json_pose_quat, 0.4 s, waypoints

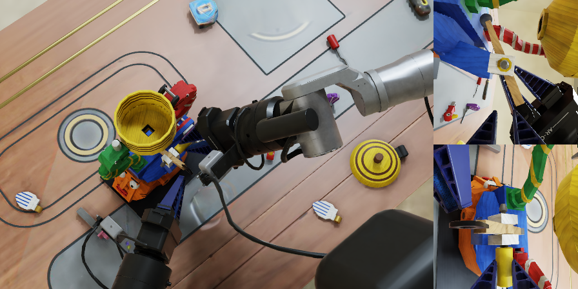R 478 -13 132, 47 59 -66, 77 9 63, 16. L 427 39 134, 57 -81 -9, 17 1 99, 17. Camera 142 183 1201, 26 -21 -94, -63 -78 0
{"right": {"position": [0.478, -0.013, 0.132], "rotation": [0.018, 0.534, 0.737, 0.414], "gripper": 0.016}, "left": {"position": [0.427, 0.039, 0.134], "rotation": [0.658, 0.684, 0.272, 0.157], "gripper": 0.017}}

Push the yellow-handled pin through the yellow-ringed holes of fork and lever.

{"right": {"position": [0.476, -0.010, 0.129], "rotation": [0.094, 0.486, 0.727, 0.475], "gripper": 0.000}, "left": {"position": [0.426, 0.039, 0.133], "gripper": 0.016}}
